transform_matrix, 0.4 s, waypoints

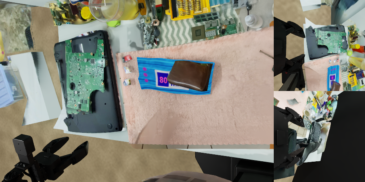R 379 -442 251, 76 32 -57, 39 -92 0, 92. L 42 481 106, 32 -2 -95, -5 -100 0, 78. Camera 314 -186 849, -12 51 -85, -2 -86 -51
right matrix: 0.524 0.390 0.757 0.379 0.225 -0.921 0.318 -0.442 0.821 0.003 -0.570 0.251; gripper: 0.092
left matrix: 0.948 -0.046 0.315 0.042 -0.043 -0.999 -0.016 0.481 0.316 0.001 -0.949 0.106; gripper: 0.078

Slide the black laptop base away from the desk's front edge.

left matrix: 0.945 -0.038 0.324 0.026 -0.037 -0.999 -0.009 0.481 0.324 -0.004 -0.946 0.113; gripper: 0.092
